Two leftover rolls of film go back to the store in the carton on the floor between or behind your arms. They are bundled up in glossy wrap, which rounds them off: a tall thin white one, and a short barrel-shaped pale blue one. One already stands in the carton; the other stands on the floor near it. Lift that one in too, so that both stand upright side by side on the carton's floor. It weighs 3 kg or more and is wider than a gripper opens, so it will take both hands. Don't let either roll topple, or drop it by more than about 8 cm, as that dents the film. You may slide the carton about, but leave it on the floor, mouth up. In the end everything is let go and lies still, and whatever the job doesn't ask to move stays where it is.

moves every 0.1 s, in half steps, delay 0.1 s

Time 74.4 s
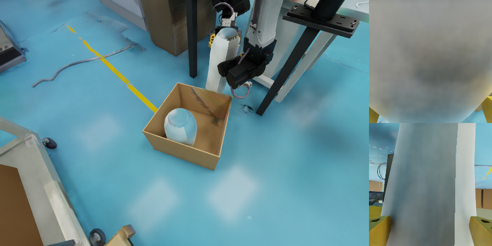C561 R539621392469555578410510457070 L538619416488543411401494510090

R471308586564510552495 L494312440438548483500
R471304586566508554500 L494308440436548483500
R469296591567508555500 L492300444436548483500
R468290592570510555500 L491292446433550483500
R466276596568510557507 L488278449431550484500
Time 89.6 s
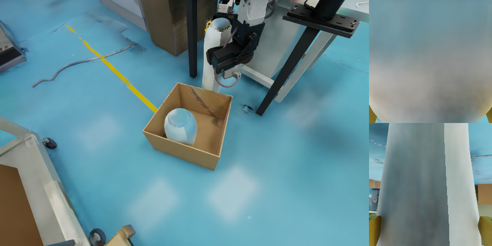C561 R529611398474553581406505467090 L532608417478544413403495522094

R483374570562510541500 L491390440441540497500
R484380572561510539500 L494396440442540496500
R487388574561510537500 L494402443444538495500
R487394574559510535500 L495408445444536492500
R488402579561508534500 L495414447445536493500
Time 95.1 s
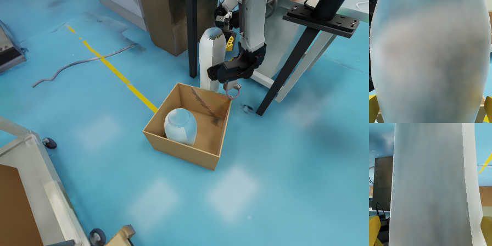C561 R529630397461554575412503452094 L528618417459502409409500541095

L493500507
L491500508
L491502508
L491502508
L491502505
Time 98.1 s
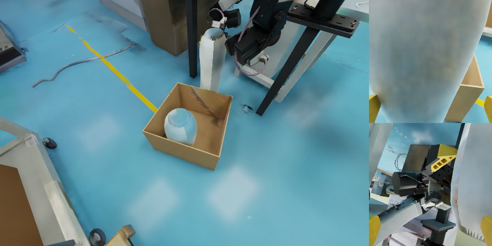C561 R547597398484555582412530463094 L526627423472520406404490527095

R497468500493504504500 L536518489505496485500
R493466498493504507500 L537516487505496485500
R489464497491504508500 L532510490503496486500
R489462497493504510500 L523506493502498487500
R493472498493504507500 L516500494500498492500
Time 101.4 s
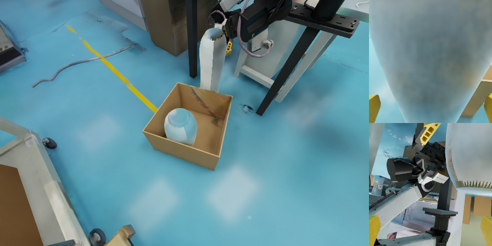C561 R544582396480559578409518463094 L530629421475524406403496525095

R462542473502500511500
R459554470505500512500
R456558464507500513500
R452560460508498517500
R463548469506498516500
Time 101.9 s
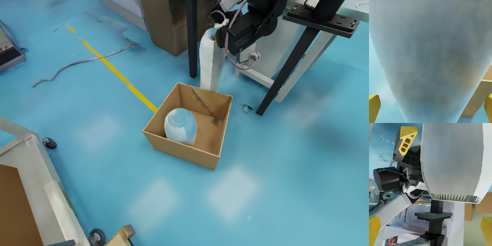C561 R535589391477558578407510465094 L530629421475524406403496525095

R472558482508496512500
R478570493508492509500
R491586508508486503500
R506588524512482495500
R524588538516480485500
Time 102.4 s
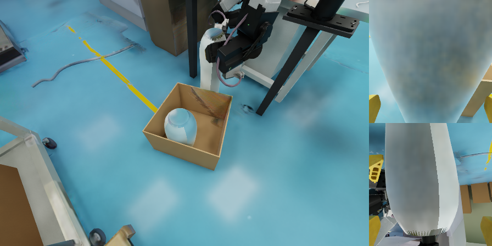C561 R526602386465557575408493462094 L530629421475524406403496525095

R535592547521480478500
R538566541519486477500
R537566534519488477500
R527576527515490484500
R527564524513492485500
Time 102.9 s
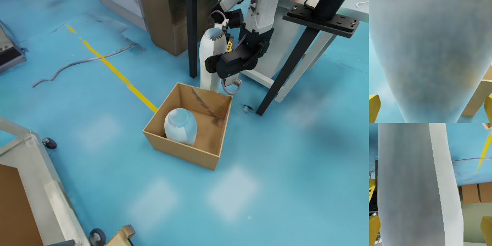C561 R526617389460556573411495455094 L530629421475524406403496525095

R527560524514492482500 L499500499
R516556518510492491500 L499500499500502500500
R518550516510494491500
R523542528512496486500 L499498499
R513534532509496489500 L499498499499504496500
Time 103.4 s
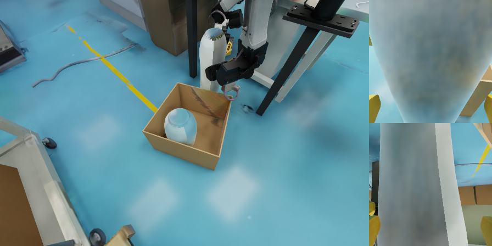C561 R527627391459555573412498452094 L530629422475525406403495525095

R512526527510498491500
R517522528510496488500 L498498491
R519518526510496488500 L494500484
R517516530510496488500 L488504484
R523516534509498486500 L482512489508498514500
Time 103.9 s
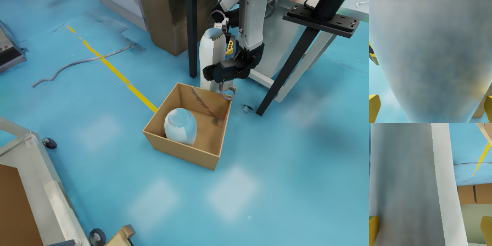C561 R524629394458555572413497452094 L531627419474523406404505528095

R525514536510500488500 L487516495509496516500
R527512538512502489500 L497516497508494512500
R529510538513504491500 L507514496508492506500
R532508541515506489500 L514512492506492503500
R531508540515506489500 L516512494507492502500
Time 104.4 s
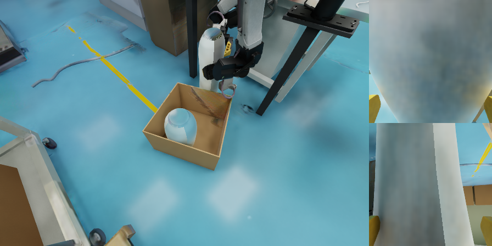C561 R524629396459555573412498452094 L528627418471522407405501530095

R531508534513504491500 L517512495507492502500
R529508525513502491500 L521512497507492502500
R529508525513502491500 L521512497507492502500
R529508525513502491500 L521512497506492500500
R528510518512500492500 L523510495504492499500
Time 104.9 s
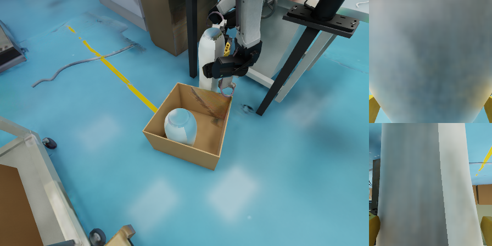C561 R524629398460554574411499453094 L527628417470522407405499531095

R528510518512500492500 L521510497504492499500
R525508518509500492500 L519510497504492499500
R525508518507500490500 L519508497504492499500
R522508515507500490500 L517508498504492499500
R522508515507500490500 L519508497504492499500
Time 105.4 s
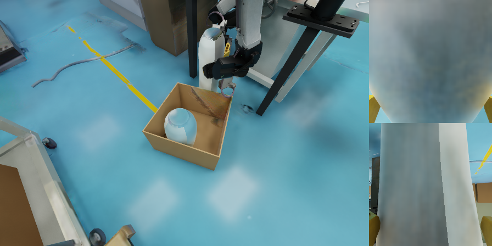C561 R524629398460553575412499453094 L527628417470522407405498530095

R521508516506500492500 L519508497503494497500
R521508516506502492500 L519508497503494497500
R521508516506502492500 L519508497503494497500
R521508516506502492500 L519508497503494497500
R521508516507502493500 L519508497503494497500
R519508515507502493500 L519508497503494497500
R519508515506502492500 L519508497503494497500
R521508516506502492500 L519508497503494497500
R519508515506502495500 L519508497503494497500
R519508515506502495500 L519508497503494497500
R521508516506502492500 L519508497503494497500
R530496532512506492500 L530502486500494492500
R538484547520510492500 L542494472498496489500
R554474565527516491500 L560490462496494484500
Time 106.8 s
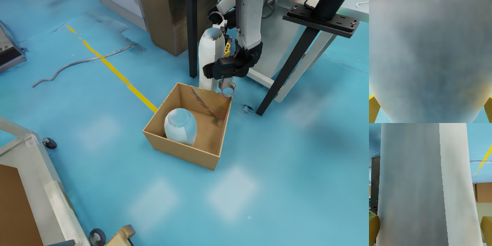C561 R524629398459552575412500453094 L527628417470523407405497530095

R569464581534520493500 L579484450494494479500
R572452591540524496492 L587476444490494474492
R576440601547528498492 L593466436487496471492
R569414608556532505492 L589448435480500472485
R562390612566534513490 L586432432473506473492
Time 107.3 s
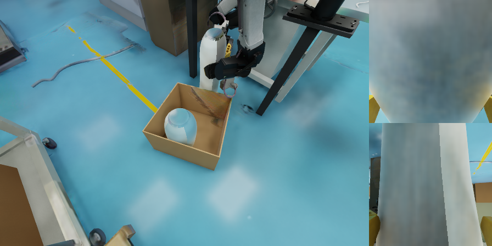C561 R526629397458553574413499451094 L528628416470521407405495530094

R553364614574538522490 L579416433469514475492
R544338617585540531490 L571398432463522477492
R540318618590542536490 L565380438457526477490
R536296619597544541490 L556364443454530480490
R536280619597544541490 L553352446454530480490
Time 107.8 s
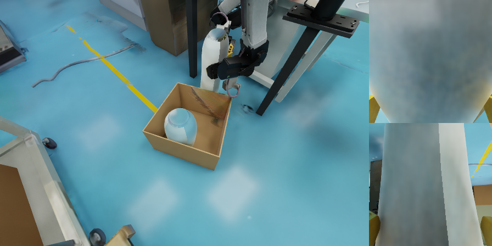C561 R528629396458555572413498450094 L530628415471521407404492528094

R533262619597544544490 L550340446454530477490
R533240616597542547490 L550324446453528472490
R533220613593542551490 L550314446450528470490
R500500500500500500490 L500500500500500500490
R500500500500500500490 L500500500500500500490
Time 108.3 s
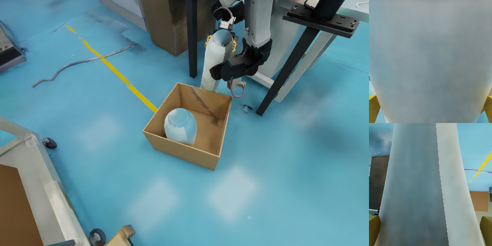C561 R533627395460557572416509447093 L534622414476527407403486521094

R487518509508504506490 L490516498
R481482509511504512485 L492482491490508504490
R481482509511504512492 L493480493490508504490
R485482511509504510492 L489480494491508505490
R485482511509504510492 L489480494491508505490
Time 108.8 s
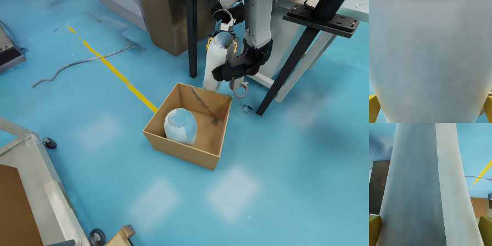C561 R534630396462560570416510446090 L534626415479530407402488518093

R491476538514514512490 L488484487490512501490
R497472565519522512490 L487486480487514495490
R495454578526526520490 L490474474480518493490
R493436590534530526490 L494464470475524493490
R490420599540534531490 L496452466469528490490
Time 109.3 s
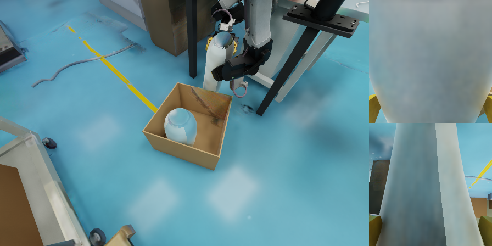C561 R534630396462560570417510446090 L534626415479530407402489518093

R483404605546538539490 L496440463464532490490
R481392607549540542490 L493434463461536490490
R477380611550542546490 L492428464457538488490
R477372611552542548490 L490418466454540488490
R477366611553542549490 L487410465452542489490
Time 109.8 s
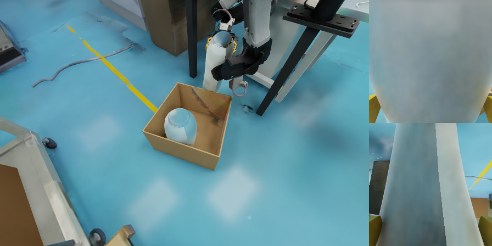C561 R534630396462560570416510446090 L534626416479529407402489519093

R475362609553542549490 L486408467452542489490
R475356609556544552490 L484406468451542488490
R475364609557544551490 L486416467451542485490
R480374611560544551490 L489424467453542484490
R488390608560542545490 L497438467453538481490
